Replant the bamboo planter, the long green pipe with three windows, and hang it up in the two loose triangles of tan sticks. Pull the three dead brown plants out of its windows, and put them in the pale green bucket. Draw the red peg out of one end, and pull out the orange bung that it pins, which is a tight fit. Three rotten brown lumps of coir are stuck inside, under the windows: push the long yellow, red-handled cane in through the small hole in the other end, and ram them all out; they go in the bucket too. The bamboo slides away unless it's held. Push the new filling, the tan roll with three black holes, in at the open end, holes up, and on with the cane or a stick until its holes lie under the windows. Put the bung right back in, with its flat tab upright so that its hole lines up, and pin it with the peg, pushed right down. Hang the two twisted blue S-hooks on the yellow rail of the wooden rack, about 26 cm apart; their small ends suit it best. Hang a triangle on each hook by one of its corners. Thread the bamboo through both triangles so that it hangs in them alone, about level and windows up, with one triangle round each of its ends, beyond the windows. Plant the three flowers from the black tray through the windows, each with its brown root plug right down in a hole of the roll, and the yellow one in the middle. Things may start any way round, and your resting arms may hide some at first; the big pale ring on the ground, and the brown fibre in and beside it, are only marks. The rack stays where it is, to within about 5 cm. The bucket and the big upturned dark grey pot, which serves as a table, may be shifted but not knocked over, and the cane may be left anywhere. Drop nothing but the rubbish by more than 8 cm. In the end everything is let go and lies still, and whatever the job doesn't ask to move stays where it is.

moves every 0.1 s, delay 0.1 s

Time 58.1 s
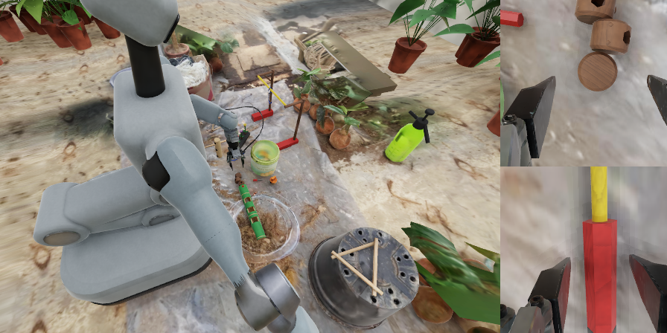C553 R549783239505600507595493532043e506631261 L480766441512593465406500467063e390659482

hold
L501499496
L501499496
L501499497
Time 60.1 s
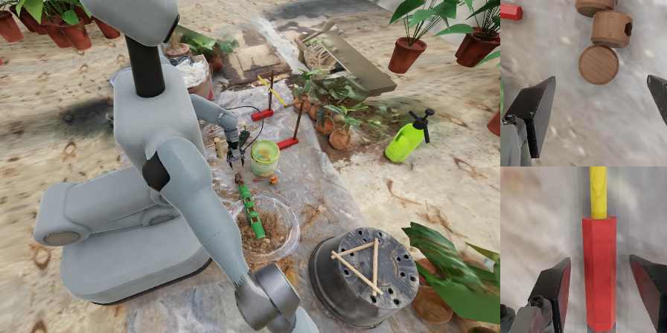C553 R549783239505600507595493532043e506631261 L480769441512593465405500468063e391659482

L501537493502500502494
L501532493501499501493
L501526496
L499514499501500501460
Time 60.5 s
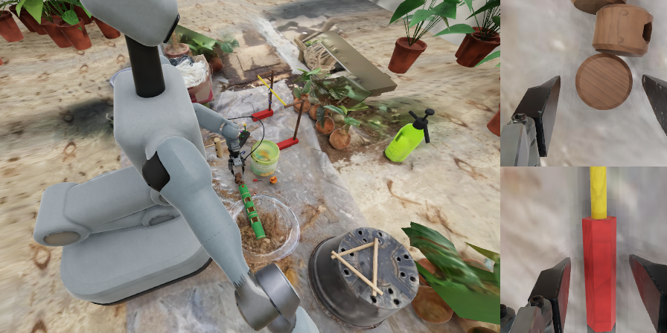C553 R549783239505600507595493532043e506631261 L481781438512594467405500467055e395666477

L499505501501500501460
L500500502500500500460
L499501501500500500463
L499501502500500500462
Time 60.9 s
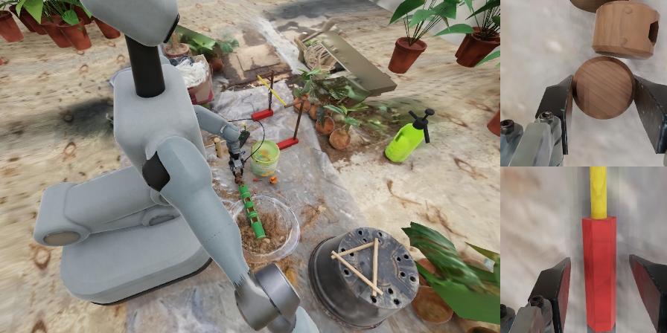C553 R549783239505600507595493532043e506631261 L481784437511594467405500468038e396667475

L499501502500500500462
L499501502
L499501502
L499501502
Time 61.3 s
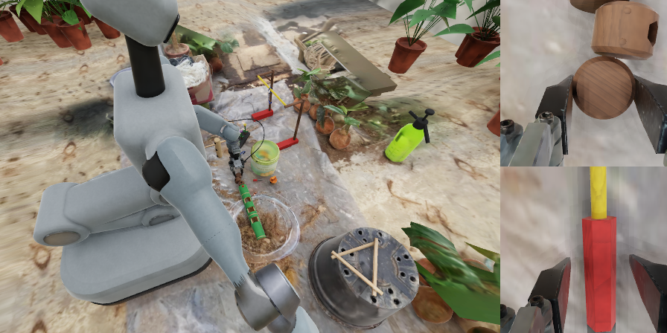C553 R549783239505600507595493532043e506631261 L481784437511594467405500468038e395667476

L499501502
L499501502
L499500502
L499500502
L499501502
L499501502
L499500502
L501487502
L503474502
L508454502
L509441502501499498490
L511433505501499496490
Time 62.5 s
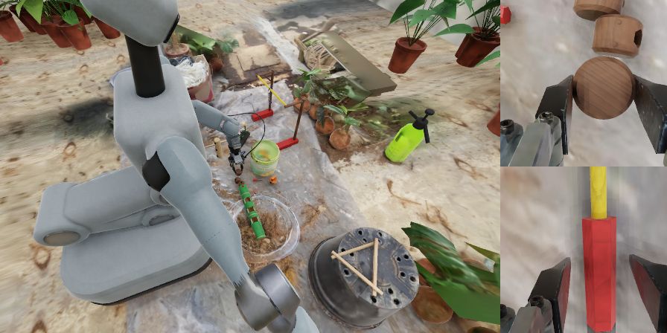C553 R549783239505600507595493532043e506631261 L482771439511594468406499467038e393662480

L509430505500499495490
L515432511500498495490
L520434513500497496490e495484511
L537449521499494497490e512500505
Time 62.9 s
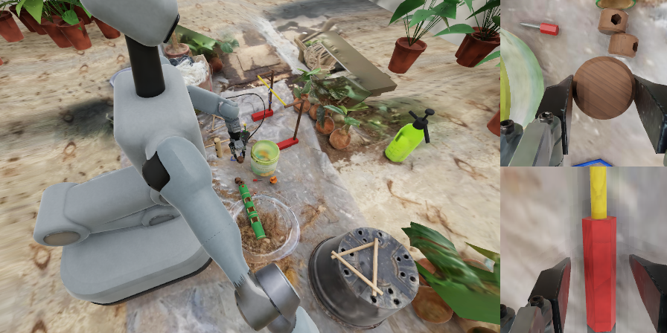C553 R549783239505600507595493532043e506631261 L487745443516593468407504463038e390653487

L551463526497492498490
L559484531497491501490
L561497532496491502490
L545503524497493502490
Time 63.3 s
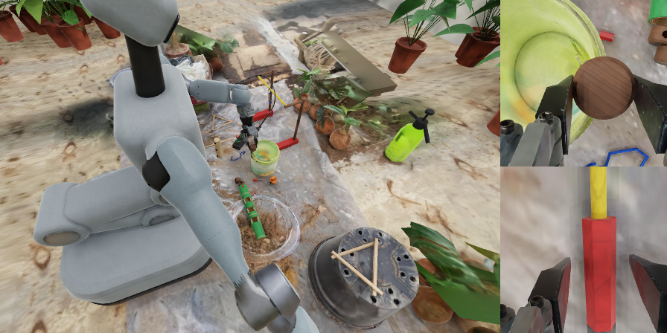C553 R549783239505600507595493532043e506631261 L506732452520592466411502454038e401656488

L529503518498495501490
L513502508499498501522e513497504
L504501503500499501522e505495505
L499500502501500500520
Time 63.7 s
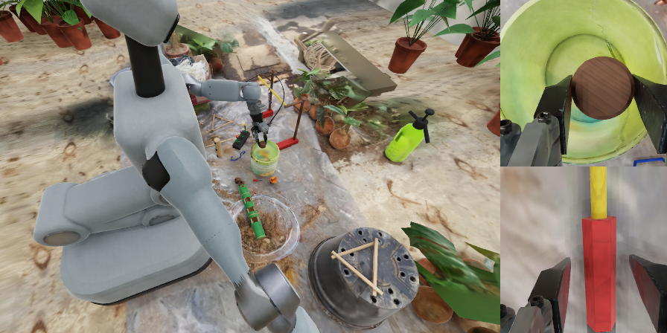C553 R549783239505600507595493532043e506631261 L517733458521591464414500449047e411659487

L499500501501500500506
hold
hold
hold
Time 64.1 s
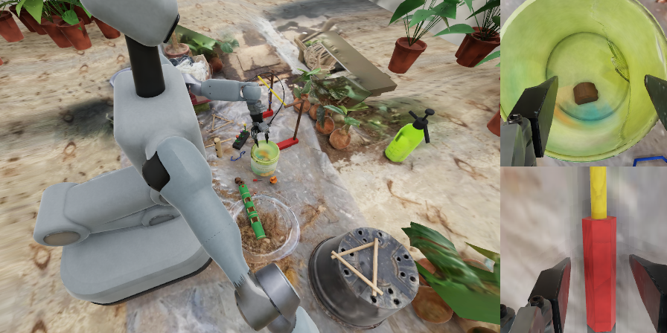C553 R549783239505600507595493532043e506631261 L517733458521591465414500448059e411658488

hold
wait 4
L489500495503501496500
L478499489506501491500
L458501477511504487500
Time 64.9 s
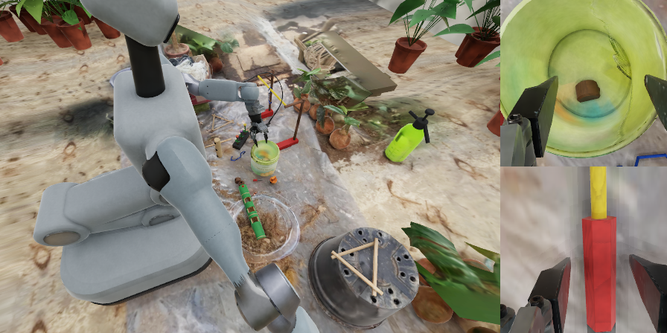C553 R549783239505600507595493532043e506631261 L515733458525592468414506449059e405657488

L446502468514506483500
L442513459510509488500
L443523458507511494500
L454539467502513503500e482500490
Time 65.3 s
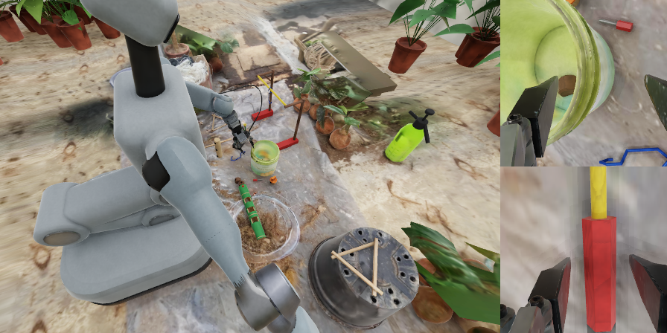C553 R549783239505600507595493532043e506631261 L496737447541589482414531460059e383649487

L460551469497514511500e503517489
L477557482495512516500
L484560486493513521500
L496546494495509516500
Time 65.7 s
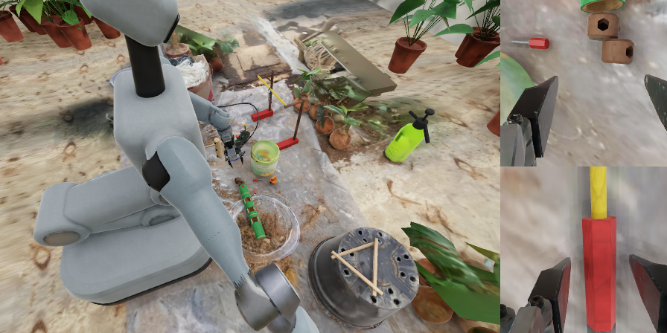C553 R549783239505600507595493532043e506631261 L481757435520594471403514478059e384654483

L499532499497505511500
L499516500498502505500
L501506500
hold
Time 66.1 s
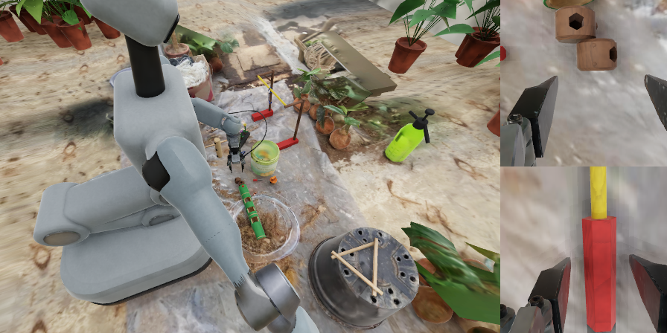C553 R549783239505600507595493532043e506631261 L480768434505594466401500485059e395663480

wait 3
L500510496
L500519493500499500500
L499527491
L500530490
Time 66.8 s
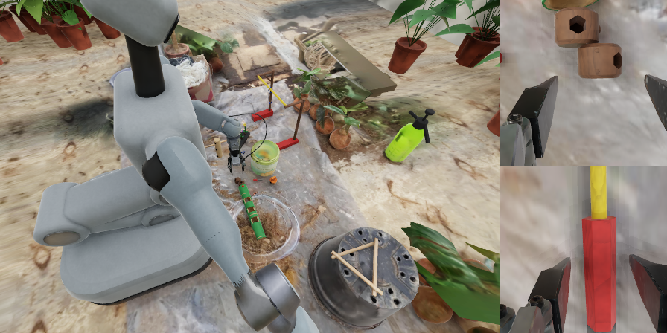C553 R549783239505600507595493532043e506631261 L480773432506594466401501484059e396665478

L500526492500499501495
L501521495500499501495
L501511499500500500460
L500504500500500500460
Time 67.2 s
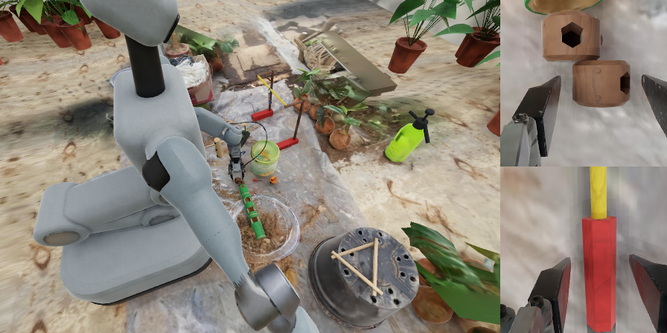C553 R549783239505600507595493532043e506631261 L480782429506594466401500483050e398669474

L501500502501500500460
L500500501501500500462
L500500501500500500462
L500500501500500500462
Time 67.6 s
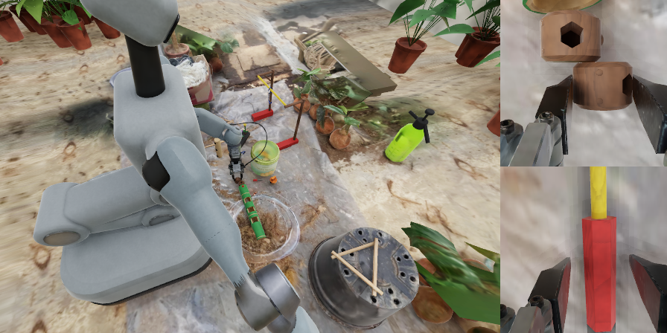C553 R549783239505600507595493532043e506631261 L480783429506594466401500483038e398669474

hold
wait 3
L502485501
L504470501
L512449504499503499490
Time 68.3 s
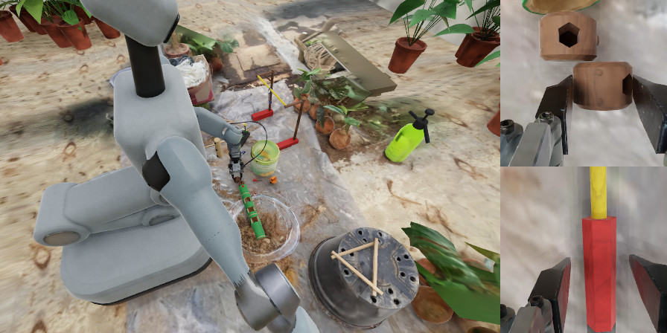C553 R549783239505600507595493532043e506631261 L480779429505594466402499483038e398668475

L516437506498506498490
L526431515497510496490
L528431518495513496490
L533433525495511496490
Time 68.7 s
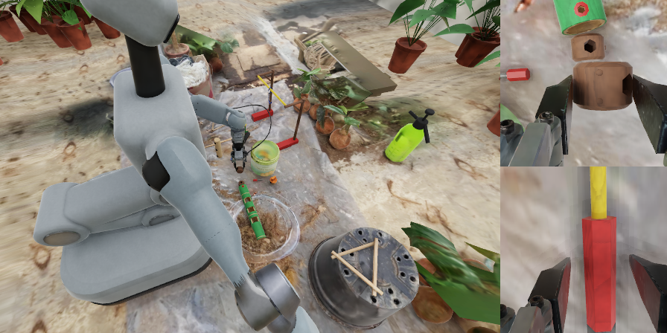C553 R549783239505600507595493532043e506631261 L485755432502592461400499494038e400661483

L535436527496509496490
L544451534498493498490e523480520
L551466542500478500490e520482517
L546490543502470502490
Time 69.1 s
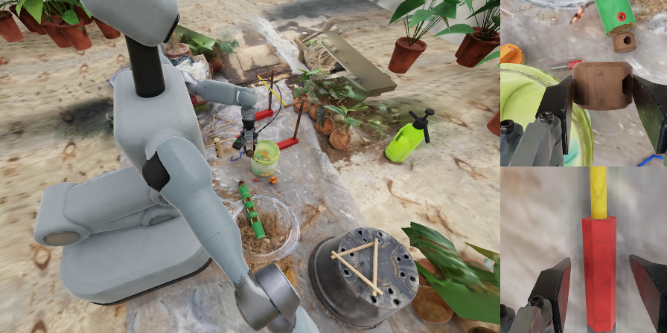C553 R549783239505600507595493532043e506631261 L501732444505590456400502492038e408655490

L543504536502465502490
L529509522501473502490
L518508513501482501490e503502499
L508504506500491501523e502498502
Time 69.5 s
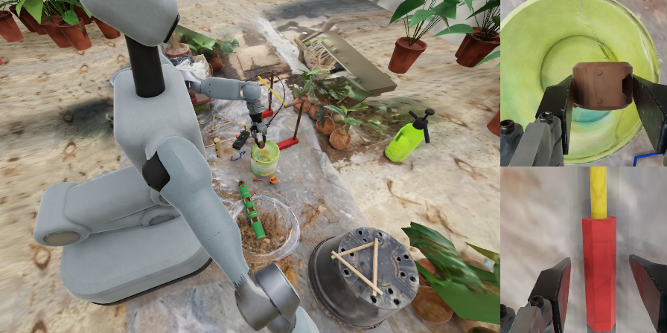C553 R549783239505600507595493532043e506631261 L516733457520591464412500452038e411656490

L500501503500498501522
L500500502500500500520
L500500501500500500506
hold
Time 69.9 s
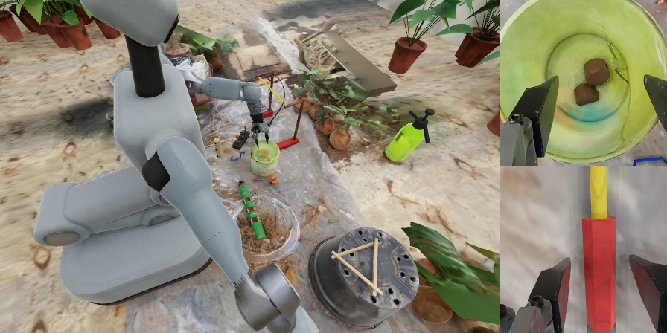C553 R549783239505600507595493532043e506631261 L517733458521591465414500448059e412655490

hold
hold
hold
hold
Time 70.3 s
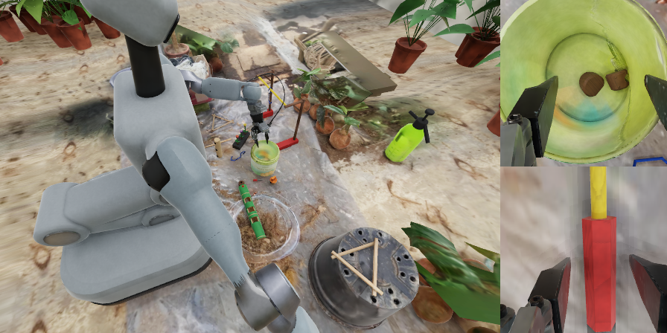C553 R549783239505600507595493532043e506631261 L517733458521591465414500448059e412655490

hold
hold
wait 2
L489500493503501497500
L479499486506502493500
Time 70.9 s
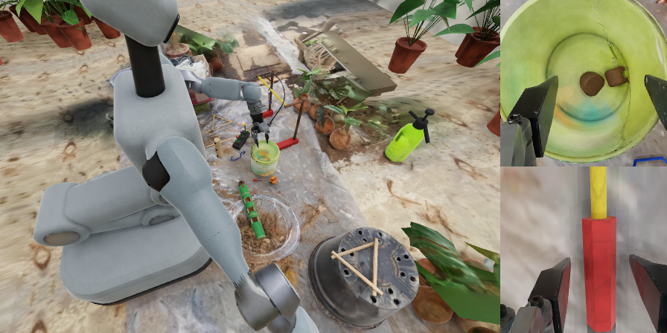C553 R549783239505600507595493532043e506631261 L517733458522591466415501448059e409655491

L460500471510504489500
L449501462513505486500
L444512452509509490500
L448521451506511495500
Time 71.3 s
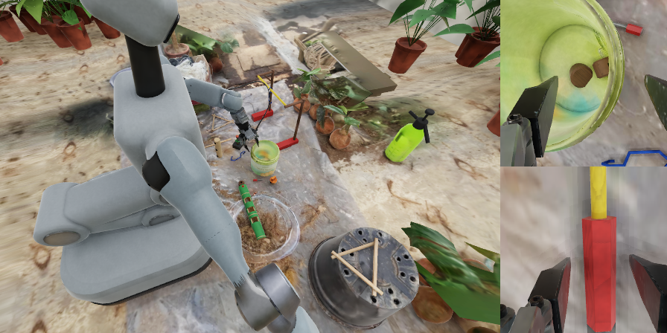C553 R549783239505600507595493532043e506631261 L502735449536591479414523454059e392650490

L459538459502512503500e486512485
L468549462498513509500e504527481
L484557473495512514500
L492561480493513517500
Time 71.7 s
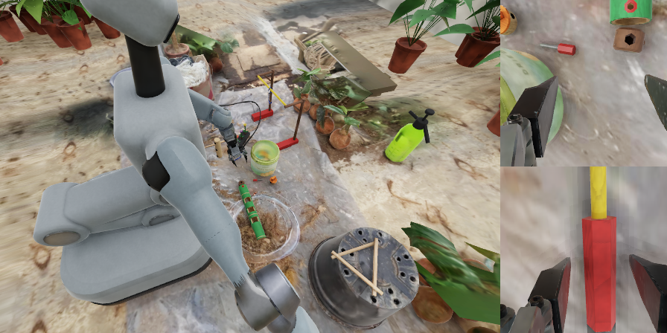C553 R549783239505600507595493532043e506631261 L486751432526593474406518471059e387654485

L501547492496509513500
L501533498498505509500
L501515498499502504500
L500505500
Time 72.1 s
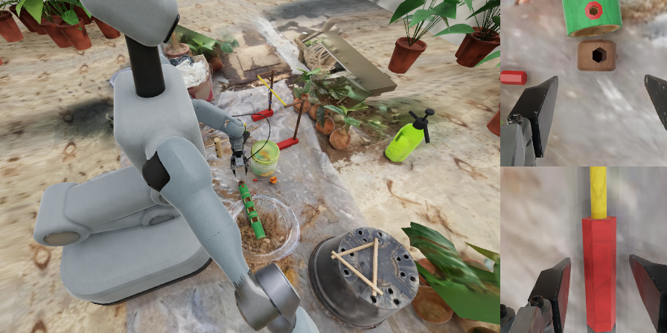C553 R549783239505600507595493532043e506631261 L485767428507594467402501481059e400664481

hold
hold
L501510496500501500500
L501520493500502500500
L501527490
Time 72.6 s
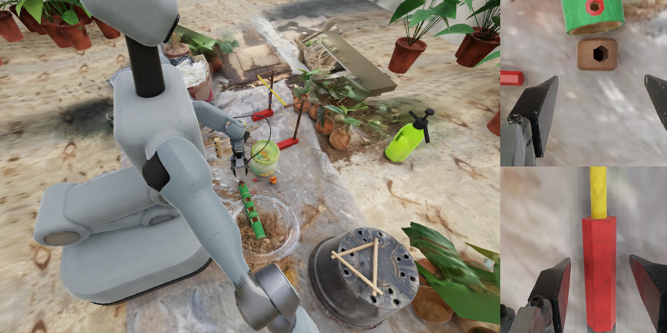C553 R549783239505600507595493532043e506631261 L486770427506594467402500482059e402665479

L501530490500502501500
L501525491500501501495
L502520493500500500495
L501511497500500500460
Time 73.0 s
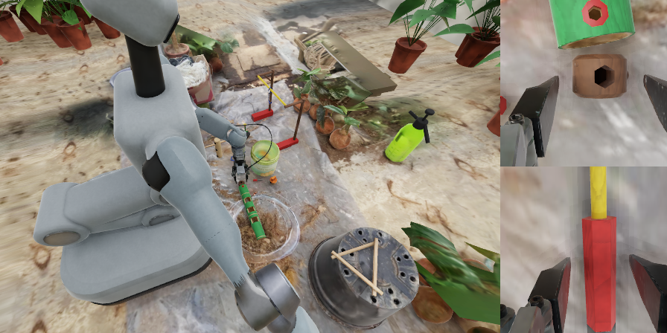C553 R549783239505600507595493532043e506631261 L486781424505594466401500484057e405670475

L500504498500500500460
L502500499500500499460
L501500499500500499463
L500500499500500500463
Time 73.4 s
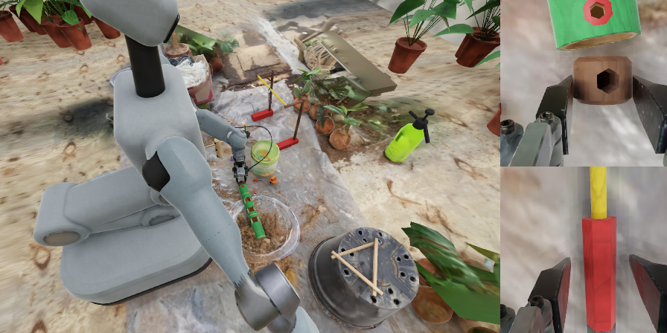C553 R549783239505600507595493532043e506631260 L486783423505594466401500484038e405671474

L500500499500500500463
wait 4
R499485501 L501486502
R499471502 L502472505
R492471529506500502505 L503451511
R483479559512499504505 L503438513
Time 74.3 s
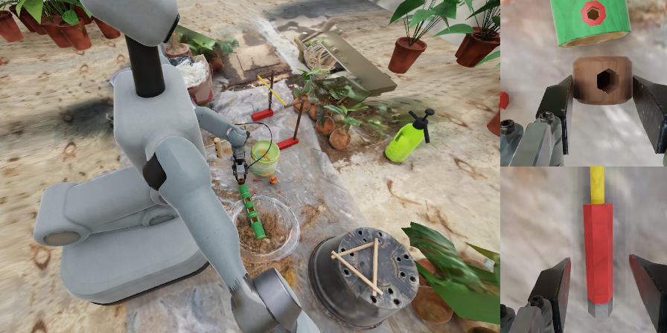C553 R548776238504600507595494531043e504624256 L485775425504594467401499484038e404668477

R478490575514498506508 L503431516499498498490
R477496575514499506506 L501429516499497498490
R477499576515499506509e495503497 L507433523500496499490
R476498573514499506507e495507498 L517437527499496498490
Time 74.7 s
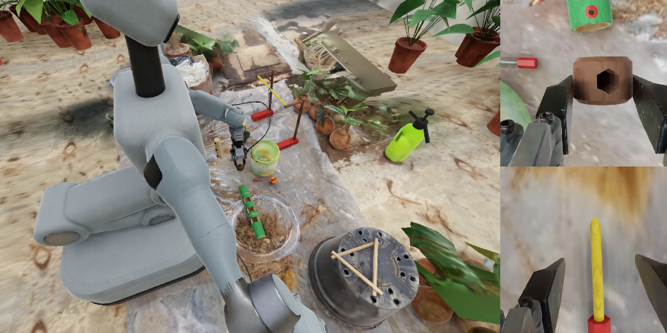C553 R540772266496597525595495532052e503618253 L485749433505594466402498479038e399657487

R476499572514499506509 L538456536499495498490
R475499573514499506506 L552474541499494498490
R474499574514499506509 L561490540499494498490
R474498573514499506506 L561498540499494499490
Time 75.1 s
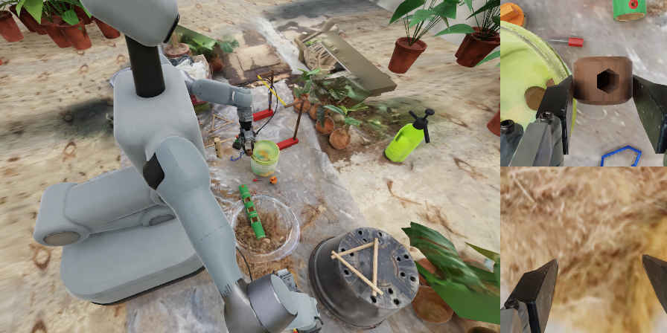C553 R531771294489589543595497531062e502622254 L500733446510593465404500473038e405653491

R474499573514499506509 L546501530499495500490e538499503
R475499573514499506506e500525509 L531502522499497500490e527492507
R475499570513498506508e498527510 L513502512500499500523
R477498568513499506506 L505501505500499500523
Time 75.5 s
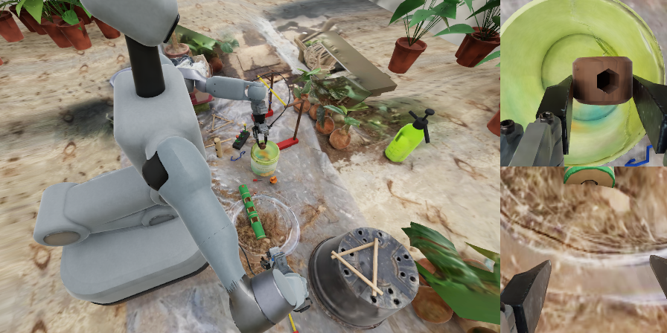C553 R521770323481578559595499532071e504629258 L517733457512593464405500468039e418654492

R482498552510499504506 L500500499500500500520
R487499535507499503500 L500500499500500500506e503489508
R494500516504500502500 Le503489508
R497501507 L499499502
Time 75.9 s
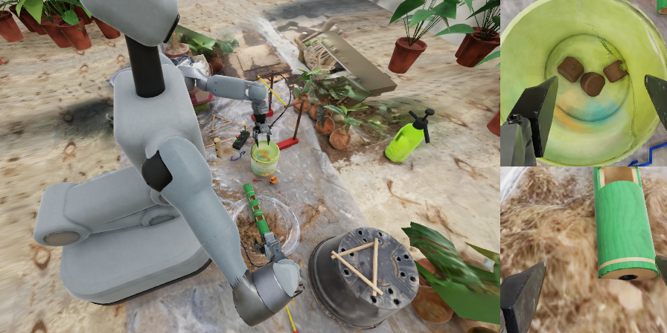C553 R514770342476569569594500533077e505636262 L517733457512592464406500467059e419652493

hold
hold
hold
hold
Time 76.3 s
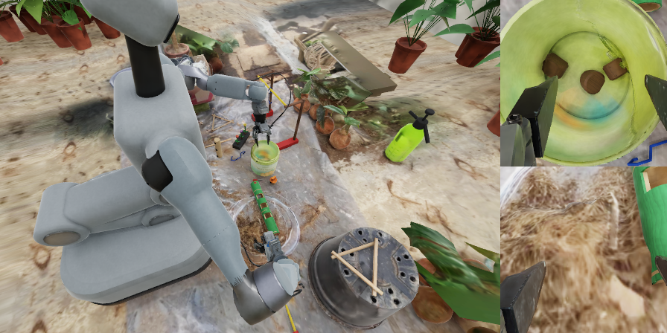C553 R514770342476568569594500533077e505637263 L517733457512593464405500467059e419651494

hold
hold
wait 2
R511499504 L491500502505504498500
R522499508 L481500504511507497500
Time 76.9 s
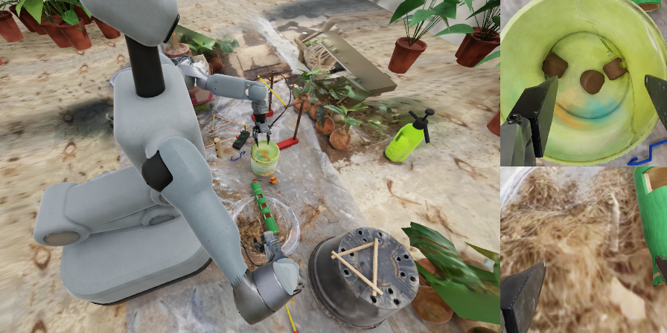C553 R514770342476568569594500533077e505637263 L517733457512593464405500467059e419651494

R537498513500501499500 L459499503521514494505
R544498513 L445498503528519491505
R533506516 L435499498529522492506
R520514519e501520516 L433500497529522494500
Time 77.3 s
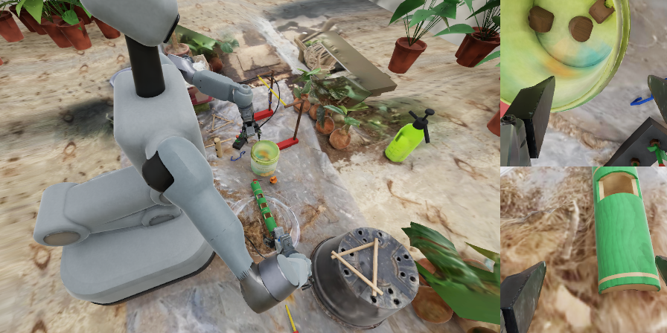C553 R527770348476568570595500532077e509641269 L501733464519598497402519490064e405641499

R502520520499500500496e497522515 L431504498527519497500
R498521519 L431507500526516498500
R494519516500500500492 L429513504525513502500
R495517513500500500493 L427518505524510505500e473515485
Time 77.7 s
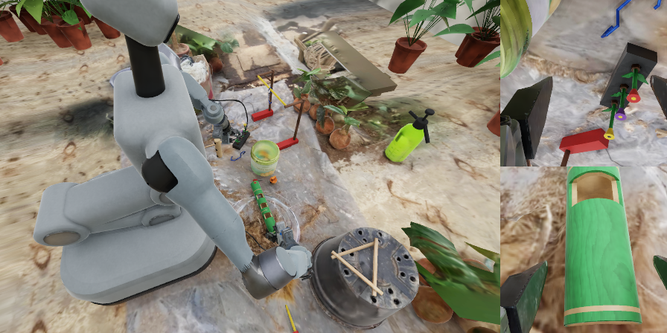C553 R528777357476568570595500532074e509648275 L476734469529589534405522524067e393632500

R498510506499500500460 L431522509522506506500e465527476
R500503500499500500460 L430525513521503507500
R501501498499500499460 L446521511515501507500
R501500498500500499460e495502496 L464516507510500505500
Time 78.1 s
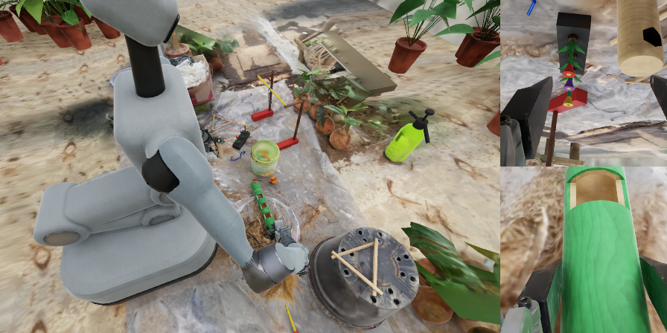C553 R527780360476568569595500532052e509652278 L450741474528576558408505538067e383639493

R501500498500500500460e495502497 L485507504505500502500e487509488
R501500498500501500460 L493504501e491504493
R501500498
hold
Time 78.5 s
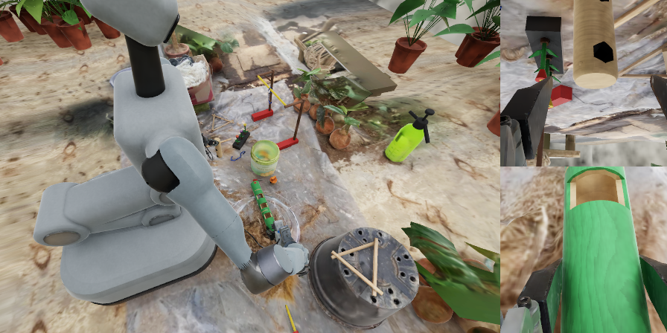C553 R527780360477568570595500532052e508652278 L444743476526573563408500538067e379641490

hold
hold
hold
hold
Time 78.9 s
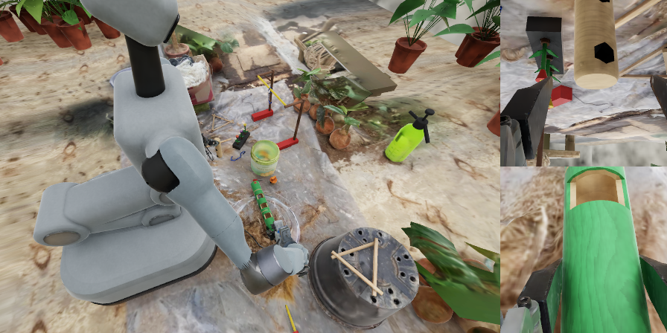C553 R527780360477568570595500532052e508652277 L444743475526573563407500538067e378642489

hold
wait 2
R499500500500499500490 L499502501500506500500
R497500499500497500490 L499503502500511500500
R495500499500496500490 L494505505501517501500e489474507
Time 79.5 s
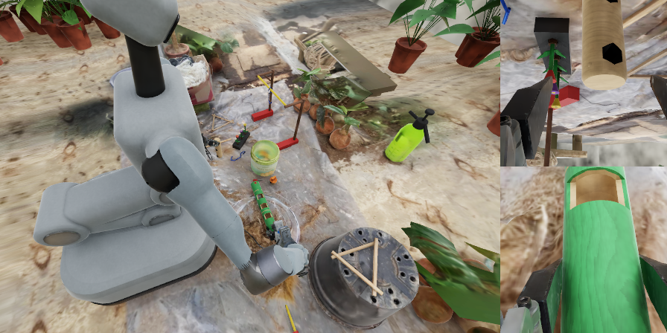C553 R527780359476568569595500532052e508652277 L445744475530573561410501543067e378640490

R494500500500495500490 L494505505501522501500e488468509
R493501501500495501490 L494508510501518501500
R493501501500495501490 L499511512501512501500
R493501501500495500490 L505513512501506501493
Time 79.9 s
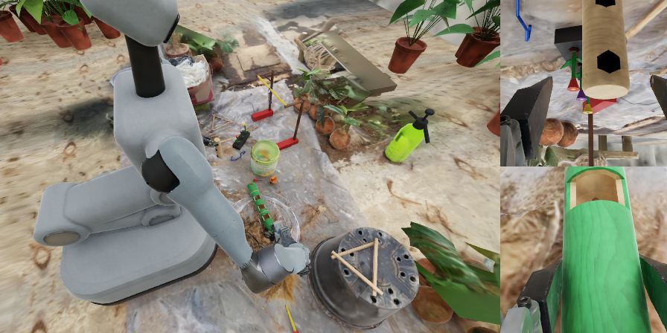C553 R525780358472568568592500538052e508652278 L445747477545573551424501565067e375630493

R491501500500495500490 L507515513501502501493e493506493
R491501500500495500490e496504501 L509513512501500500491e490509491
R490501500500495501490e496505501 L506512512501499500495
R492501501500496501490 L503507507500499500460
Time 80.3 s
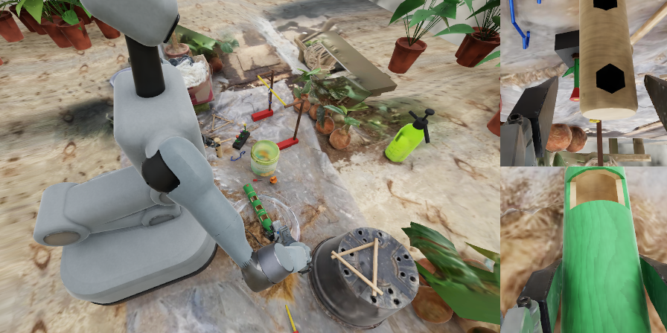C553 R523780358468568566590499544052e508653279 L448752481546573550427500568058e374632492

R493501501500496500490 L502502504500500500460
R495501501 L502499501500500499460e494501496
R495501501 L501499501500500499463e494501496
R495501501 L499500500500500500462
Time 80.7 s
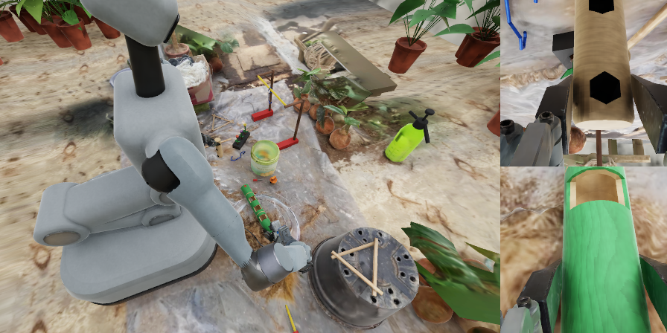C553 R522780358466568565588499547052e508653279 L448753482546573550426500568038e373632491

R495501501 L500500501501500500462
R495501501
R496501501
R496501501
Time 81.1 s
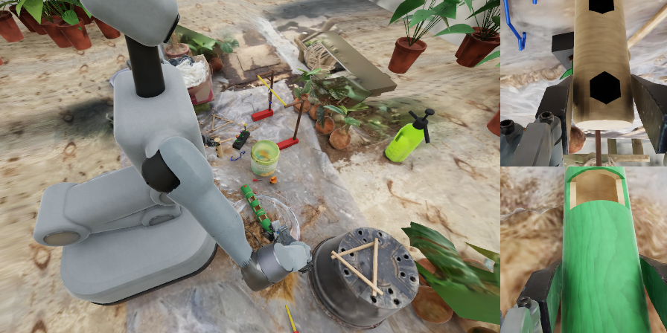C553 R522780358466568565588499547052e508653279 L448754482546573550426500567038e372632490

R496501500
R497501500
R497501500
R497501500
R497501500
R497501500 L500487500
R498501500 L500474500
R498501500 L507479492487494502490
R498501500 L511491484475487503490
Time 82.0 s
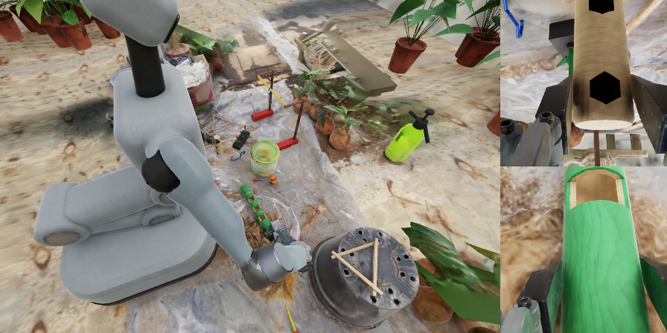C553 R522780358466568565588499547052e508653279 L447749482543576549424501565038e373628493

R498501500 L523497485473485501490e506478510
R498501500 L521508484472485502490e501488504
R498501500 L520511487472484502490
R498501500 L518512491473484502490
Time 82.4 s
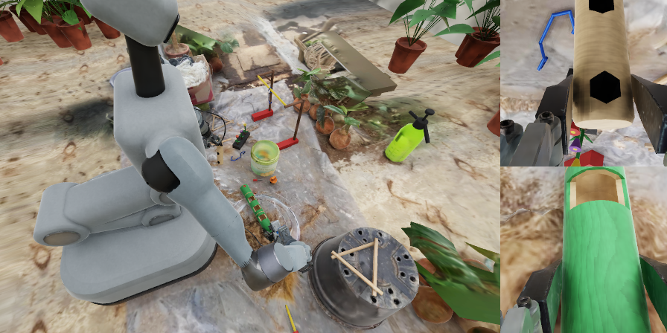C553 R522780358466568565588499547052e508653279 L452751473530593521411520541038e376620497

R498501500 L519513492473483502490
R498501500 L517515493473483503490
R498501500 L518515493473483503490
R498501500 L517516493473483504490
